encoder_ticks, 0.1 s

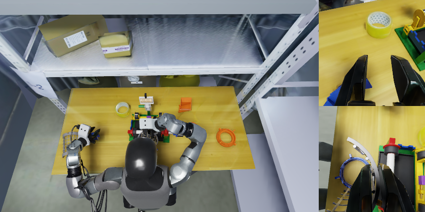R joints -102 -51 34 -21 64 80 52, 216 17 265, -5 63 -77, 100 8 1, 8. L joints 13 63 52 -21 -54 53 -40, 258 292 177, 79 -36 -50, -39 -92 4, 28. Camera -82 -38 1116, 46 -2 -89, 0 -100 2
885,1468,2430,1808,2780,2956,2643,8,2195,2764,2635,1812,1432,2655,1589,28

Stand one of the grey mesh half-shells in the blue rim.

891,1513,2474,1784,2768,2975,2601,0,2205,2768,2650,1820,1436,2663,1587,28
